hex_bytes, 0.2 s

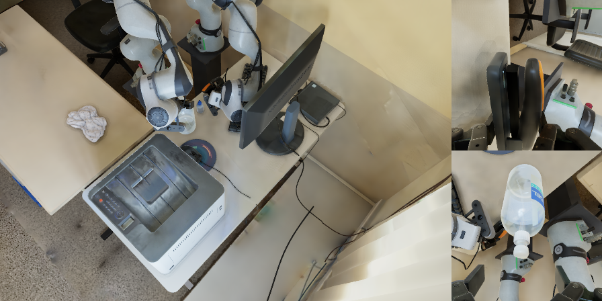R -196 1162 831, 3 72 69, -100 1 4, 88. L -49 1403 1105, -32 44 84, -41 -86 30, 51. Camera 1449, 0 89 46, 100 0 0

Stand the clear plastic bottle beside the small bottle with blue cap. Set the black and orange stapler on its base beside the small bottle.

80080080080080080000080A80A7FE800800800DE7
